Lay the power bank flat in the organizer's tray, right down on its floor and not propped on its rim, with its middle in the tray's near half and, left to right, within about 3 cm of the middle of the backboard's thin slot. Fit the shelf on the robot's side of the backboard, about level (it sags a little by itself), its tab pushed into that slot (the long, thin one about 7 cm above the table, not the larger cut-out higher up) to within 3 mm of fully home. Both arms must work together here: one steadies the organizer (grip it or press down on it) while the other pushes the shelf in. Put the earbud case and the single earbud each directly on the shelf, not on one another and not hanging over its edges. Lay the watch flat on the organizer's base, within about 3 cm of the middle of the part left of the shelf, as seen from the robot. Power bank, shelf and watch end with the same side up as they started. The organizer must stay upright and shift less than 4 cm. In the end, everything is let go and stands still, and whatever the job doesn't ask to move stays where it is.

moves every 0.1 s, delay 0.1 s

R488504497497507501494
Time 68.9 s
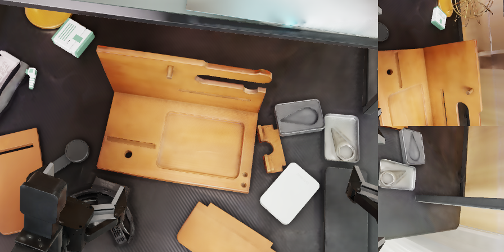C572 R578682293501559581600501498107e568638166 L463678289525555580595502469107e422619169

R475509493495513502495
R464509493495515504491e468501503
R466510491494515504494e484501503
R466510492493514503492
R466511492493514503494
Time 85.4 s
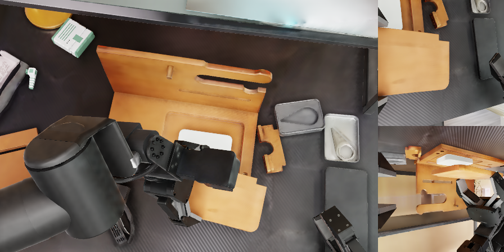C572 R552682273451500587500400500038e626614203 L506693284548587489477500403087e412632244

L498497507500496499490
L498497506500497499490
L498497507500497500490
L498497507500496500490
L499497506500497500490
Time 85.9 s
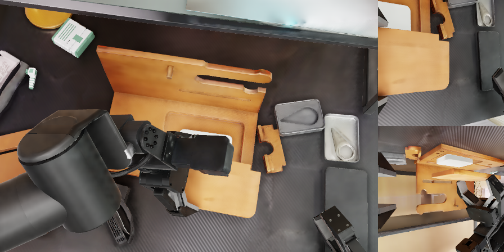C572 R552682273451500587500400500038e626614203 L505692287549587491482500402087e411632244

L499497503
L500498501
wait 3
R486505502
R472510504
R465511504
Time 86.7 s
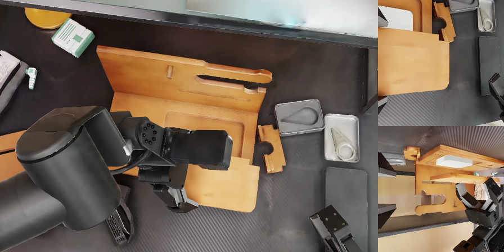C572 R549683273451500587499400500038e624616204 L505692288549587492484500401087e412632244

R466512504
R466512504
R468511504
R467508506
R467504508
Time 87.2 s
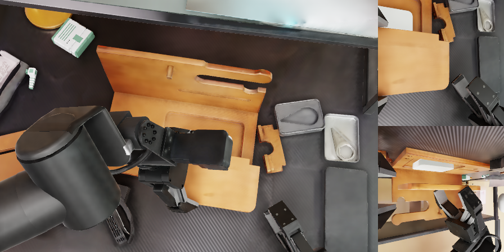C572 R532688276451500587500400500038e614627208 L505691288549587492484500401087e412632244

R472502507
R478502506e484512501
R481501506e486510500
R485500506
R488500505
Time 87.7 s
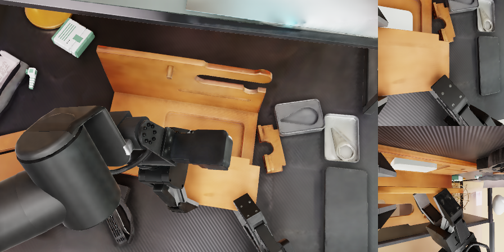C572 R519689279451500587500400500038e606634210 L505691288549587492484500401087e412632244

R490500504
R491500504
R495500503
R496500503
R494500503
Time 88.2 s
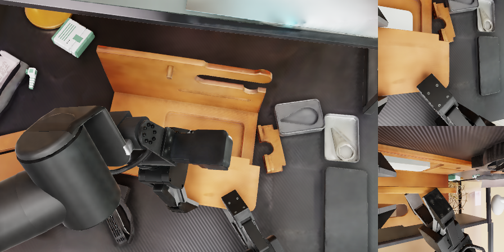C572 R515689280451500587500400500038e603636211 L505691288549587492484500401087e412632244

R492500504
R494500504
R497500503501501500462
R499500502501501500462
R500500501500500500475
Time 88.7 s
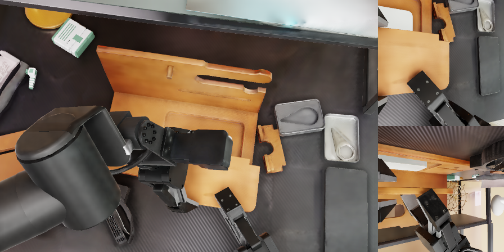C572 R513689281451500587500400500010e601637212 L505691288549587492484500401087e412632244

R500500501500500500491
R500500501500500500491
R500500500500500500491
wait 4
L500500500500500500514
L500500500500500500513
L500500500500500500511
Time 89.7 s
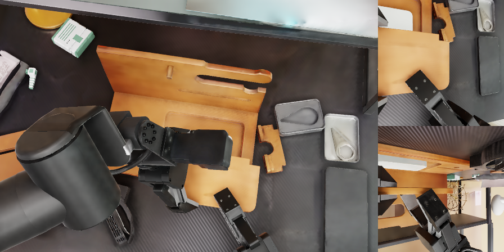C572 R513689281451500587500400500010e601637212 L505691288549587492484500401091e412632244

hold
hold
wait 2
L489491504500498500500
L478482508500496500500
L474480509500496500500
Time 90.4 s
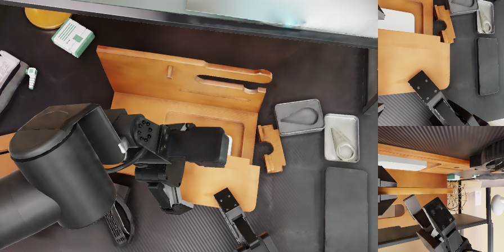C572 R513689281451500587500400500010e601637212 L501688290549587493487500401099e409631243

L474491514500491500489
L472501521500485500489
L480504514500489500492
L480505514500488501489
L475506519499484500491
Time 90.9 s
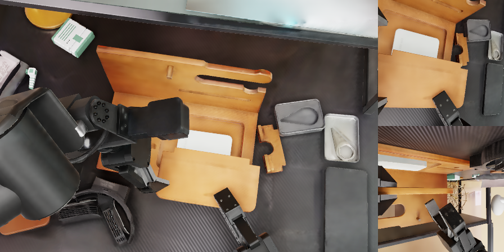C572 R513689281451500587500400500010e601637212 L489686298550587503506501400087e404628239

L482504514499489500493
R500498514496501501491 L482509515500490500488
R501497528493502501491 L480513520500486500490
R501493526496501501491 L482512514499489501493
R501493524496501502491 L491516509499494500492
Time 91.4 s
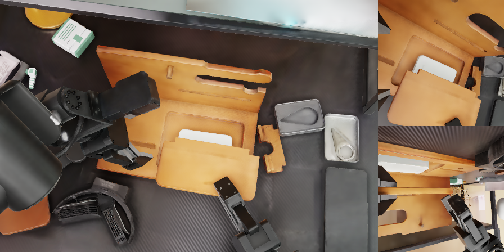C572 R513689287453505588501400506010e601636214 L480689306548587513525500403072e405630235

R501496524494502502491 L496521509500496500493
R502493526496502501491 L496522507499497500495
R500495516 L498513503
R499495512498500501491 L500511502500499500495
R499497512497500501491 L502511503500499500495
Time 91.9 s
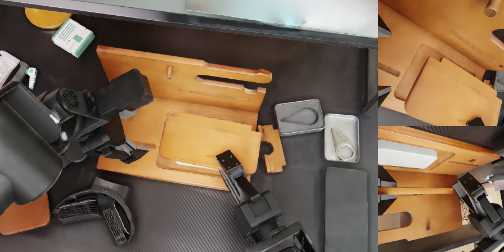C572 R514689297454512588502401514010e602635219 L478697309548586515531500405064e407632234

R500495514498501501491 L501511502
R500497511 L501508502
R499497509499500501491 L501508502
R500498508 L501508502
R501497509499501500491 L500507502
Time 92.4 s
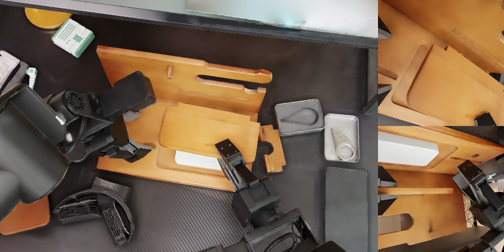C572 R513688301455515588504402518010e602634221 L479701310548586515532499405060e409633234

R500498509498501500491 L501507502
R499497507 L501506501
R499497504 L500503500
R499498501
hold
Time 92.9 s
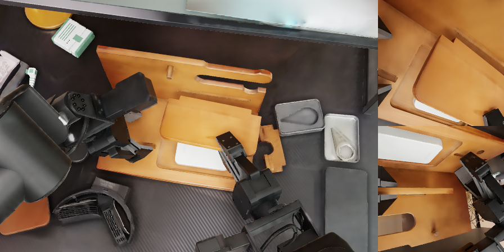C572 R514687304456516588504402520010e602634222 L479703311548586515532499405060e410634235

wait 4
L500502500
L500502500
hold
hold
hold
L501501500
L501503500
L500504500
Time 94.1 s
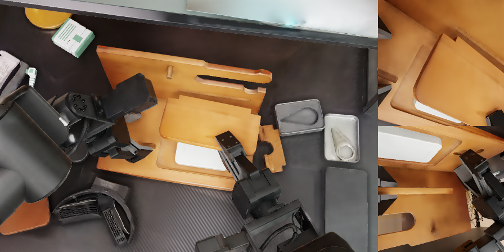C572 R514687304456516588504402520010e602634222 L479704311548586515531500405060e410634235

L499505500
L499506499
L499506499
L498506498
L497507497
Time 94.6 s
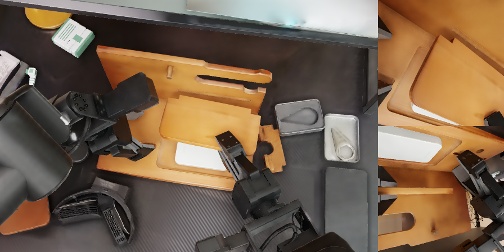C572 R514687304456516588504402520010e602634222 L480704312549586516531500405061e411634235

L497507497
L497506497
L497505496
L497505496
R500500503 L497506496
R500500506 L497506496
R500500508 L497506496
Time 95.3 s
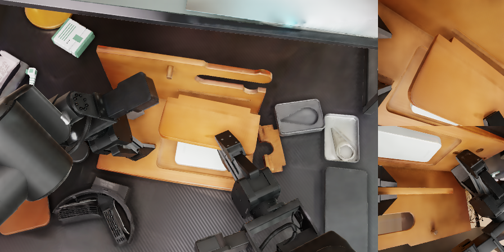C572 R513687305455516588504402520010e602634222 L480704312549586516531501405062e411634235

R501501507 L497507496
R501501504 L497507496
R501501502501500499491 L497507496
R501501501503500499491 L497507496
R500501501504500499491 L497506496
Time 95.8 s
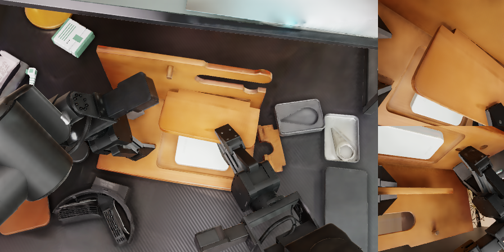C572 R513687307456515588504402519010e601634224 L480704312549586516531501405062e411634235

R499503500505500499491 L497505496
R498503500507500499491 L497505496
R498504500508500498491 L497505496
R498505500508500498491 L497506496
R500505502507499499491 L497506496
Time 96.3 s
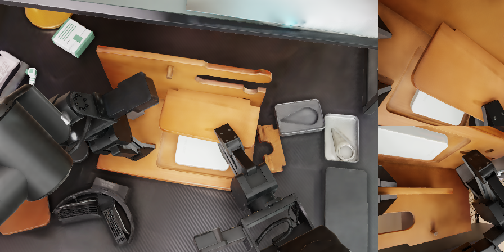C572 R513689308456506590501400507010e597635224 L480704312549586516531501405062e411634235

R501504503506497499491 L497507496
R503503504504496499491 L497507496
R503502505503497499491 L497507496
R503502504501498499491 L497506496
R503501503500498500491 L497506496
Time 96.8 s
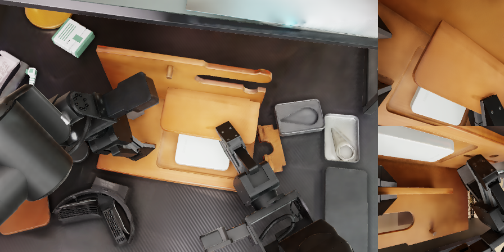C572 R514690310452500588500400501010e596636225 L480704312549586517531501405062e411634235

R502500502 L497506496
L497506496
L497506496
L497507496
L497507496
L496507496
L496506495
L496505495
R500501500501500500526 L497506495
R500501500500500500526 L497506495
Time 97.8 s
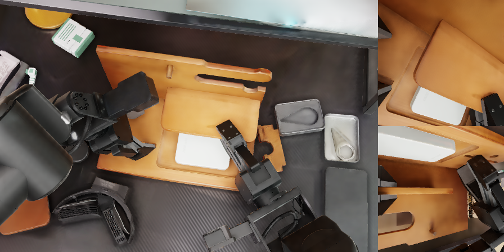C572 R514690310451500587500400500012e596635226 L480704312549586517531501405062e411634235

R500501500500500500520 L497506496
R499499500500500500505 L496506496
R500500500 L496506495
L496506495
L497506496
R506500488 L490492495499499501500
R512500477 L483479494499497500500
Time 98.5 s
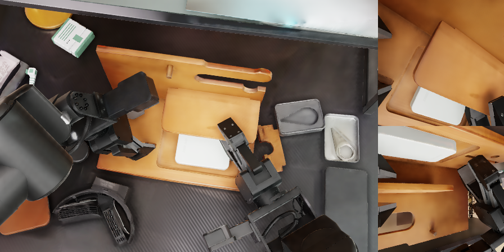C572 R515689310451500587500400500034e597635225 L479704312549586516531500405061e410634234

R513503476 L484476497
R513502475 L478485495501494498500
R515499474 L469494490502490497500
R514501475 L468498488501490497500
R517498476 L468499488501491497500
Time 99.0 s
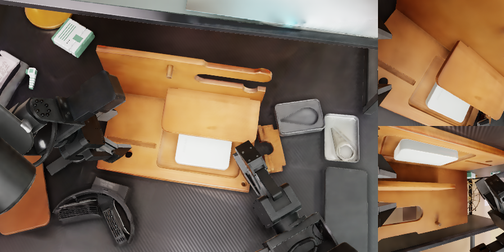C572 R522689299451500587500400500034e604633219 L468697309549584523541501409060e403630225

R521495474 L466498489502490497500
R521495476 L468500488501490497500
R520495476 L468499487501490497495
R521494477 L468499488501490497495
R520496478 L470499489501491497500
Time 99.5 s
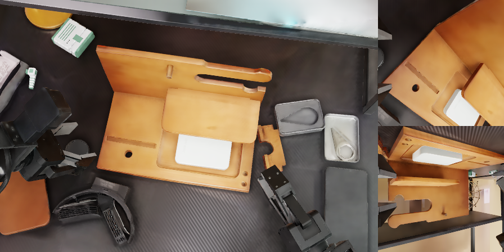C572 R534685287451500587500400500034e614627212 L451695304549580535558501418057e400626209

R511497486 L481499493501494498500
R509498488 L491501497
R509496488 L498500499
R510498487
R507498489
